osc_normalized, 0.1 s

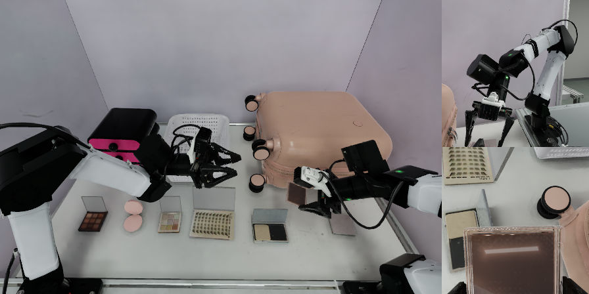R 222 -231 150, 33 64 -70, 94 -24 22, 68. L 196 -27 303, -24 -94 24, -97 24 0, 42. Camera -166 0 682, 75 1 -67, 1 -100 0

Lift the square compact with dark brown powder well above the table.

[-0.014, 0.042, 0.072, 0.112, -0.014, -0.008, -0.25, 0.000, 0.000, 0.000, 0.000, 0.000, 0.000, 0.11]
